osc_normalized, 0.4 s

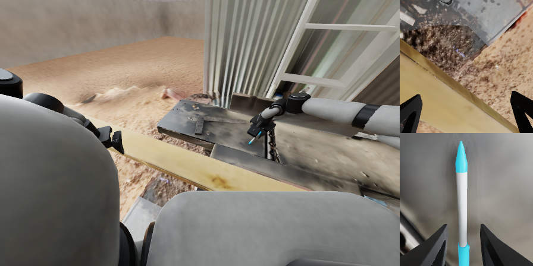R 494 -240 15, 0 0 -100, 72 69 0, 32. L 280 369 144, -1 0 -100, -41 91 0, 89. Base. Camera 65 61 476, 69 0 -72, 0 -100 0

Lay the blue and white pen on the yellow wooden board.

[0.004, -0.004, -0.017, -0.002, -0.003, 0.024, 1.00, 0.000, 0.000, 0.000, 0.000, 0.000, 0.000, -0.98, 0.000, 0.000, 0.000]
